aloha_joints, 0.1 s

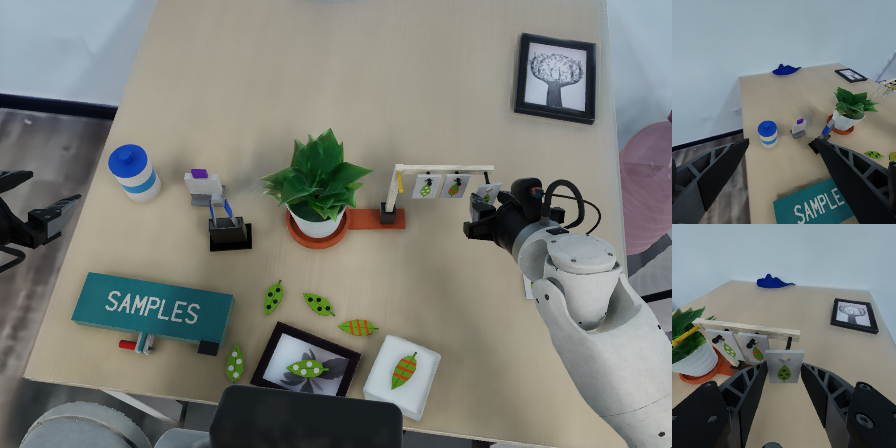R joints -86 -35 78 -120 69 44 -19, 481 -207 174, 75 30 -59, 33 -94 -6, 37. L joints 129 -42 -152 -120 -39 53 -48, 356 415 285, 77 -29 -57, -34 -94 1, 80. Camera 20 -25 988, 43 6 -90, 13 -99 0
[2.251, -0.738, -2.654, -2.090, -0.683, 0.931, -0.836, 1.00, -1.507, -0.605, 1.353, -2.098, 1.206, 0.761, -0.330, 0.47]

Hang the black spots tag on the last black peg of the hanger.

[2.251, -0.738, -2.654, -2.090, -0.683, 0.931, -0.836, 1.00, -1.502, -0.608, 1.345, -2.093, 1.202, 0.760, -0.329, 0.38]
